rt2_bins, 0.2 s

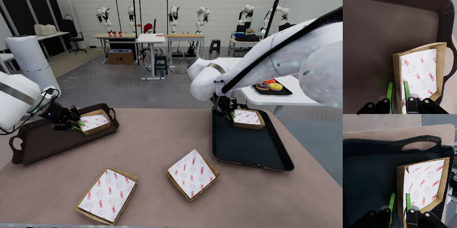R 663 -339 34, -9 -63 -77, -11 -76 64, 22. L 586 409 30, 34 -45 -83, 50 -66 56, 22. Camera 12 -30 493, 82 0 -57, 0 -100 0

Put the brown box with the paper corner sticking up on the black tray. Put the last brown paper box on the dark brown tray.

0 129 140 143 128 128 128 192 123 136 142 128 128 128 191
